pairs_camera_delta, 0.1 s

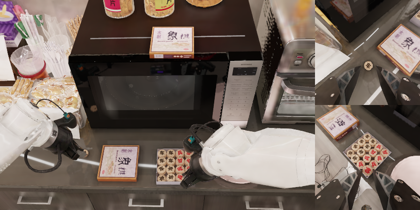R 94 190 893, -24 37 90, 72 -55 42, 25. L -236 138 978, 35 36 86, 69 52 -50, 37. Camera 847, -5 -65 -75

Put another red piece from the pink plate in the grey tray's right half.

R: position x=-1 y=+4 z=+3 rotation rx=-0.2 ry=-0.2 rz=+0.2 grip=-4 | L: position x=+1 y=+2 z=+4 rotation rx=+0.2 ry=+0.0 rz=+0.0 grip=+1
